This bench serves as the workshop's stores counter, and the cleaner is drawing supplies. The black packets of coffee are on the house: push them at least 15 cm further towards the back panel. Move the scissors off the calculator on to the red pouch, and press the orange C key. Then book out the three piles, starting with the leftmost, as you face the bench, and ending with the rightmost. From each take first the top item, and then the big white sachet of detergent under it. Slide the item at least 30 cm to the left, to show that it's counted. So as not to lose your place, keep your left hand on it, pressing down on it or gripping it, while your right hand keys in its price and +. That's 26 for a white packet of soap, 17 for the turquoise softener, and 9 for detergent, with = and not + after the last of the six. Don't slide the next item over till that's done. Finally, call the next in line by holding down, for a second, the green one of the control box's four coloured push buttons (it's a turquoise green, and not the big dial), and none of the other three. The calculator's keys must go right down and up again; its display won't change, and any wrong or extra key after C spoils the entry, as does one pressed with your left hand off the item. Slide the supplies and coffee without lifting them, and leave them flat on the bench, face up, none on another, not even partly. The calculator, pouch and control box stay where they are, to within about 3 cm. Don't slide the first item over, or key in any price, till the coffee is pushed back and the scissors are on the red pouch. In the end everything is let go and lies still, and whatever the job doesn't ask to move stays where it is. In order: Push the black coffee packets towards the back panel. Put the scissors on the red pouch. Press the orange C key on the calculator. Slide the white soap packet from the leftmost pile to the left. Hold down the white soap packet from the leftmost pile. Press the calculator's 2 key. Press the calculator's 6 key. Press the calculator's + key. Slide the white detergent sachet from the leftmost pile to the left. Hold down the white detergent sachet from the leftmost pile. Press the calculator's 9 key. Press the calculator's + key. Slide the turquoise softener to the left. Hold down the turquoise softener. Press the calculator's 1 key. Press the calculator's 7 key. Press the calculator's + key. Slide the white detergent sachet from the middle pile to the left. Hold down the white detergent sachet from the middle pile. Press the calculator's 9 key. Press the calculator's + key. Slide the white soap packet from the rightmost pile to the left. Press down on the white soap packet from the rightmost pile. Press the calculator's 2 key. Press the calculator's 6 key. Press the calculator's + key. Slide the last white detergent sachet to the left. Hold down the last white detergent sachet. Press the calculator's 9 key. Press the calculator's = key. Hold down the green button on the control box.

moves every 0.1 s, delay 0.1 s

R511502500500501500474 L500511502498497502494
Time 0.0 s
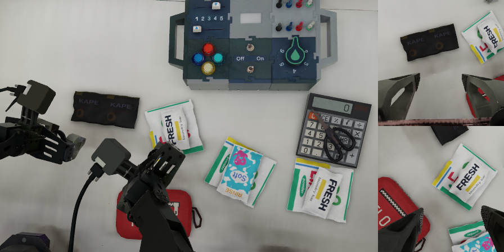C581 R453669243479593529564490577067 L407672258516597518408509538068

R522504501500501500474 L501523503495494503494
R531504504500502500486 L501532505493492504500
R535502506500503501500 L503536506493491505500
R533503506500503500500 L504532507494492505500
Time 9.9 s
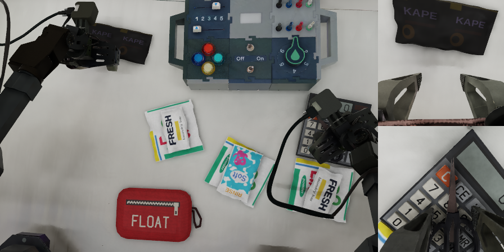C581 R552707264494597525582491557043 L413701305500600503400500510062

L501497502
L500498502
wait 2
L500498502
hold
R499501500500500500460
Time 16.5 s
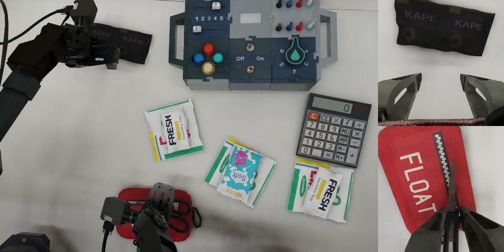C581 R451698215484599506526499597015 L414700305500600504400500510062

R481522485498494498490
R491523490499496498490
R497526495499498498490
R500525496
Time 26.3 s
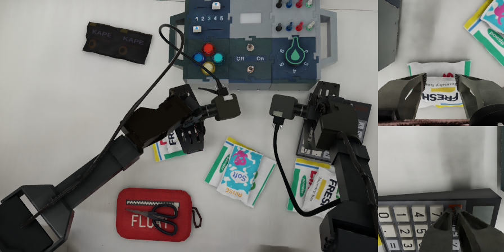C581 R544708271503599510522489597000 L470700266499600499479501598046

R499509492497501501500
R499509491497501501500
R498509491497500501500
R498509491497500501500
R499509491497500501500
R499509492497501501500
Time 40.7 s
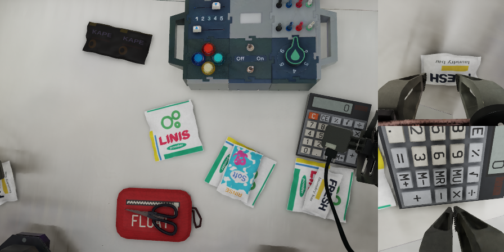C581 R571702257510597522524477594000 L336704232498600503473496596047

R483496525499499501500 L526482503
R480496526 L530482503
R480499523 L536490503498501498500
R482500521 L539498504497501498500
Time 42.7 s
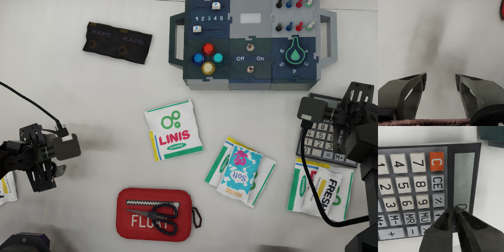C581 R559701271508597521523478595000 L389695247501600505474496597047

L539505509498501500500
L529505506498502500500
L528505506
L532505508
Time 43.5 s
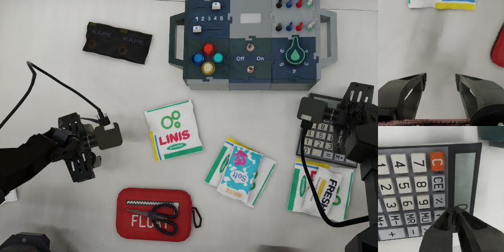C581 R559701271508597521523478595000 L412694252502600504475496597047

L539505510
L530505506
L529505507499501500500
L532504508
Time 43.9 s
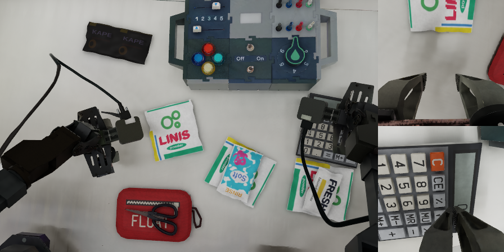C581 R559701271508597521523478595000 L423694255502600504475497597047

L539503511
L530504506
L529504507
L533503510499501500500
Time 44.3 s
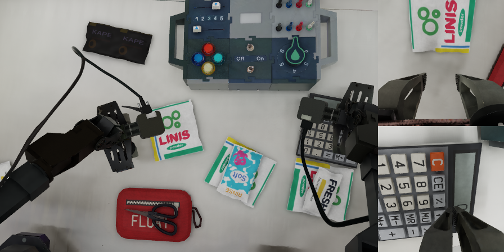C581 R559701271508597521523478595000 L435693258502600504475497597047

L539503510
L529503506
L529503507
L533502510
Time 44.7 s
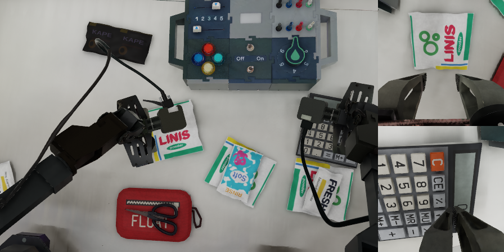C581 R559701271508597521523478595000 L446693260503600503476497597047

L540501511499500499500
L530502506
L530502507
L534502510
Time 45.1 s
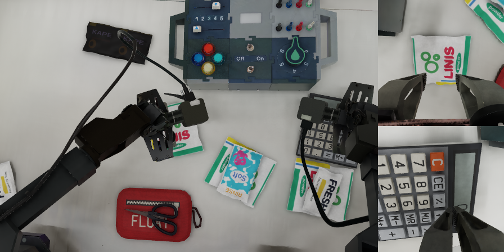C581 R559701271508597521523478595000 L457692263503600503476498597047

L540501511
L530502506
L530506506500501500500
L532508508
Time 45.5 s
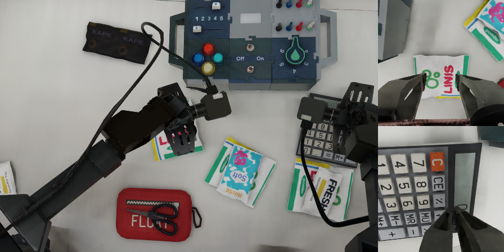C581 R559701271508597521523478595000 L468692266503600503476498597047

L532508509
L520514503499501501500
L508518499
L501520498498501502500
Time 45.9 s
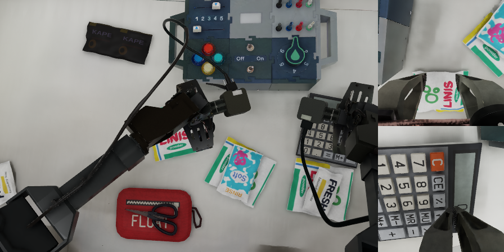C581 R559701271508597521523478595000 L477696267503600502477499597047

L500516499
L500514498499500502500
L502511498
L501511498499500501500
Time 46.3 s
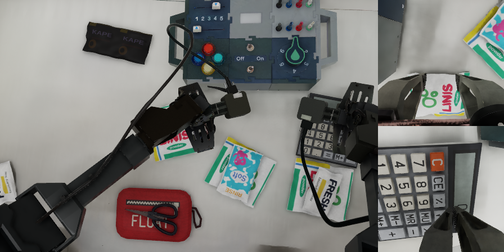C581 R559701271508597521523478595000 L476701267501600500477500597047

L503509498
L502509499499500500500
L503508499
L503506499
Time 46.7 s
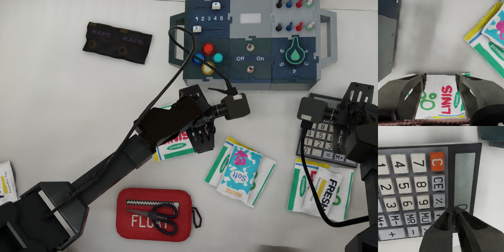C581 R559701271508597521523478595000 L475704266499600499477501597047

L503504500
L503502501
L503502500
L502502500
L503501500
L502501500
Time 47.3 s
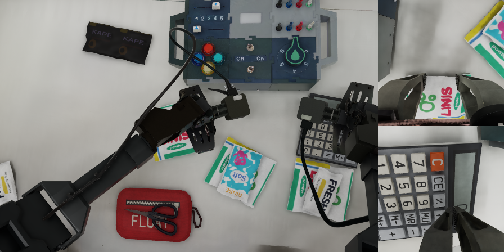C581 R559701271508597521523478595000 L476705266499600499477501597047

hold
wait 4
L497514495499501502500
L494528490497502503500
L493528490497502503500
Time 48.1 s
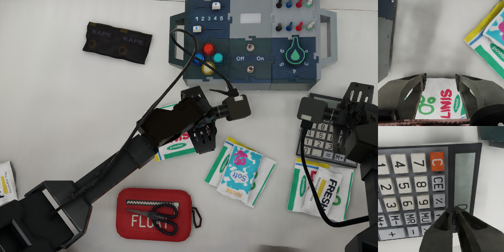C581 R559701271508597521523478595000 L476707265499600499477501597047

L496522494498501502500
L500516500500501500500
L490508498
L480499495
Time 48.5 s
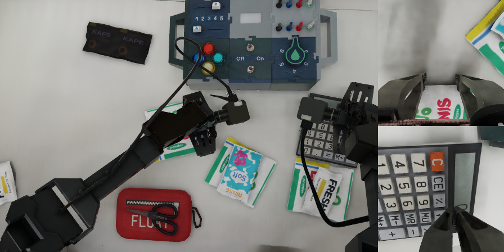C581 R559701271508597521523478595000 L475714264498600498478502597047

L470499490499504501500
L464499489499506501500
L458500490499507501500
L454500493499507501500
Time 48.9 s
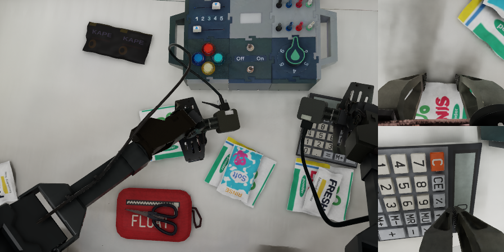C581 R559701271508597521523478595000 L469714260499600498485501599047

L451501493498506502500
L449502493499505502500
L460502495499503501500
L459502495499503501500
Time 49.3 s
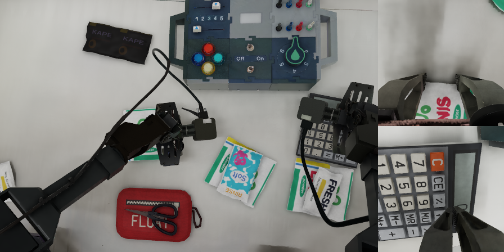C581 R559701271508597521523478595000 L456714258499600498494502600047

L455502495498504501500
L455502495498503502500
L452502496498502502500
L450503495498502501500
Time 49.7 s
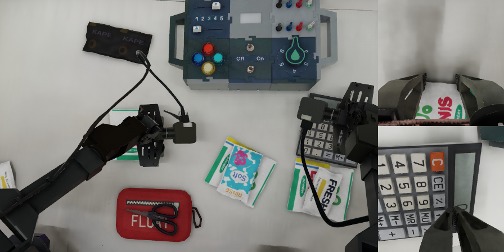C581 R559701271508597521523478595000 L445714258499600498500502600047

L450503495498502501500
L448502496498502502500
L447500497498502501500
L450500496498502501500
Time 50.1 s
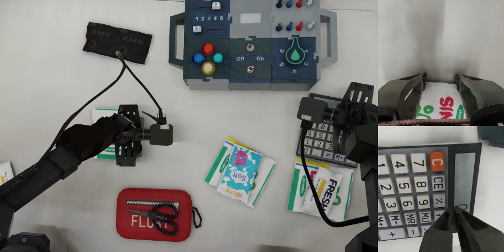C581 R559701271508597521523478595000 L431714258499600498505502600047

L450502496
L451502495498501501500
L453504494497502501500
L451503495497501501500
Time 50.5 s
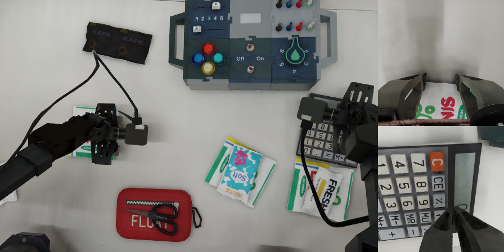C581 R559701271508597521523478595000 L417714259500600498509502600047

L450503495498501501500
L451503495
L451503495497500501500
L451502496497501500500
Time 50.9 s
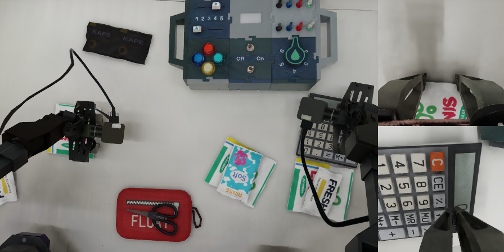C581 R559701271508597521523478595000 L403714261500600498512502599046

L454502494497501500500
L454504496
L454506498
L457507499497500500500
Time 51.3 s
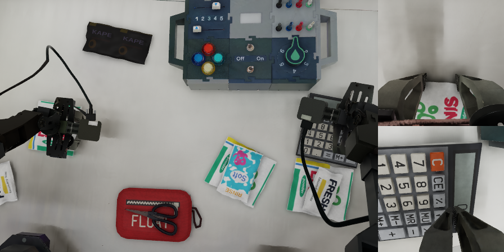C581 R559701271508597521523478595000 L389714264500600498514502599046

L457507498
L455507498497501500500
L464506495
L500500500500500500500
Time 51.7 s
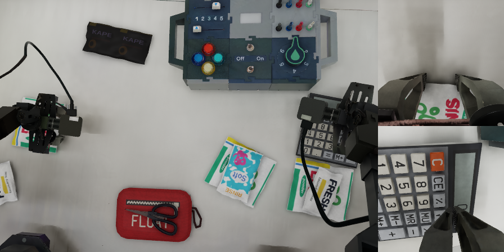C581 R559701271508597521523478595000 L379714266501600498516502599046

L500500500500500500500
L506501497
L502501496
L498501496
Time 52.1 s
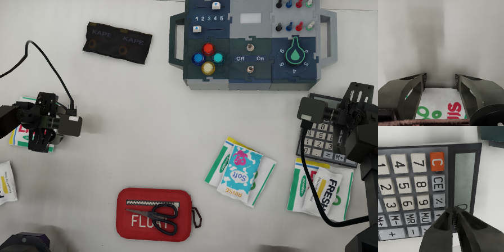C581 R559701271508597521523478595000 L379714267501600498516501599046

L498501496
L498490495
L499480493
L491473501501501500500
L483473505501501500500
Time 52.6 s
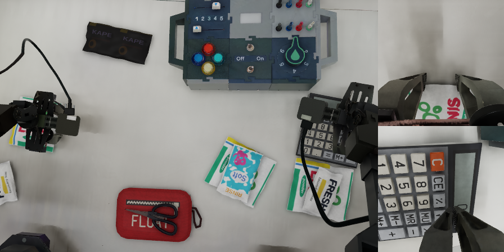C581 R559701271508597521523478595000 L379710267501600499517501599046

L470487503500501500500
L462499500498500500500
L472503498
L475505497
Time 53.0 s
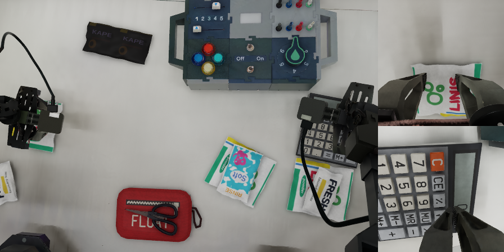C581 R559701271508597521523478595000 L371705270501600500519500598046

L477506496
L475507496498500500500
L480511495
L488514494
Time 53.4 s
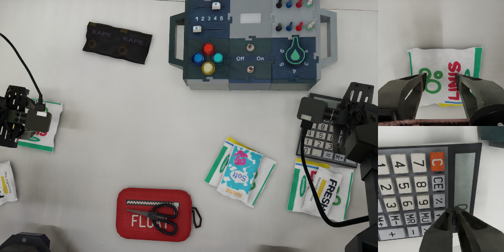C581 R559701271508597521523478595000 L364706270501600499520501598046

L493515494
L495514494
L495513494498500500500
L495513495
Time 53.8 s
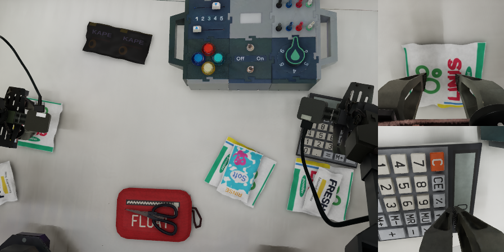C581 R559701271508597521523478595000 L362709270501600499520501598046

L496513495
L496511497
L496510496
L497509495
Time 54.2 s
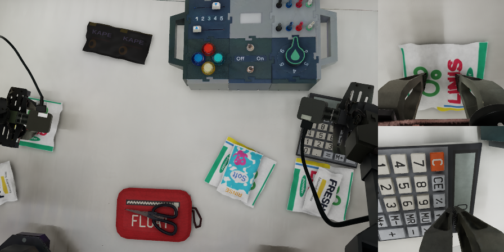C581 R559701271508597521523478595000 L362711270501600499520501598046

L497508494
L497508494
L497508494
L496508493
L497508493
L497507494
L497508492
L497508493
L497508493
L497508493
L497508493
L497508493
L497508493
L497508493
L497508493
R497511489496499502500 L497507494
R495521478492499504500 L497508492
R494524474490500504500 L497508493
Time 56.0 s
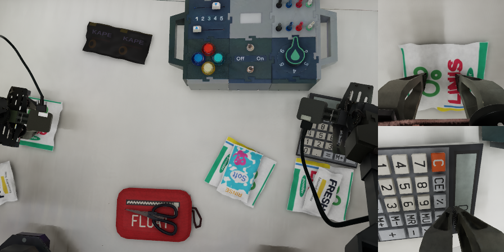C581 R558703270507598520522479595000 L361711271501600500520500598046

R493527471489501504500 L497508492
R491529468488500504500 L497508493
R490528469488500504500 L497508493
R492520476491500503500 L497508493
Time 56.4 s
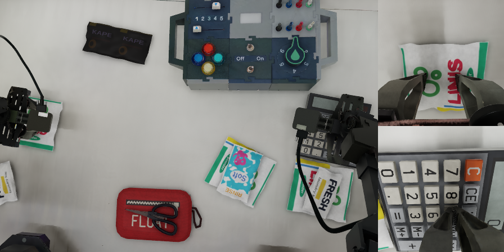C581 R556709264504599511522488597000 L361711271501600500520500598046

R492519478492500503500 L497507494
R497508488496500502500 L497508493
R501498499501500500500 L497508492
R504492506503500499500 L497508493
R507483516507500497500 L497508492
